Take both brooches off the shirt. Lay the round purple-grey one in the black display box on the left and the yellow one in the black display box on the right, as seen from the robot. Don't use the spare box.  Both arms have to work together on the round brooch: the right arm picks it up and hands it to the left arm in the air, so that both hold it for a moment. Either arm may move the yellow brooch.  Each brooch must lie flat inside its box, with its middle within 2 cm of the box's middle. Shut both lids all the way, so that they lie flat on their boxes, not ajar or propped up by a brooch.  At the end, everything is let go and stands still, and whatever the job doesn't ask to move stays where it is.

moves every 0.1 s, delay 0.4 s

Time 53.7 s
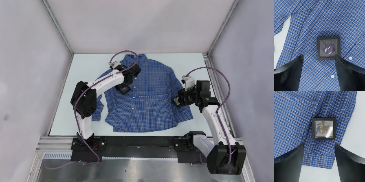C559 R568705362470571563591501542059 L469706390456571554579502562060

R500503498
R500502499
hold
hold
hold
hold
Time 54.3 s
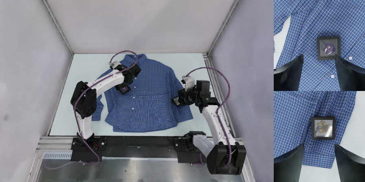C559 R569705361471572563591501542059 L469706390456571554579502562060

hold
hold
hold
hold
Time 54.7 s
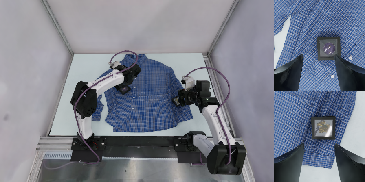C559 R569705361471572563591501542059 L469706390456571554579502562060

done
